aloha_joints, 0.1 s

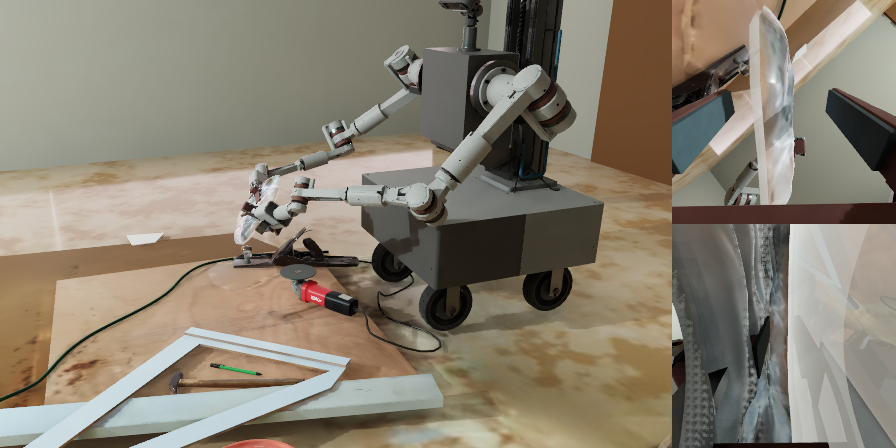R joints 136 -59 -133 -48 138 71 40, 599 -203 310, 23 97 -11, -76 11 -65, 22. L joints -133 -91 154 -57 -94 30 -72, 644 -140 272, 20 -89 -40, 75 -12 65, 77. Camera 1020 1682 937, -32 -88 -34, -94 34 0
[-2.328, -1.590, 2.695, -0.988, -1.645, 0.523, -1.249, 0.99, 2.374, -1.025, -2.325, -0.841, 2.400, 1.234, 0.701, 0.28]

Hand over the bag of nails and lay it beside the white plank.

[-2.356, -1.695, 2.695, -0.819, -1.743, 0.519, -1.119, 1.00, 2.374, -1.025, -2.325, -0.841, 2.400, 1.234, 0.701, 0.00]
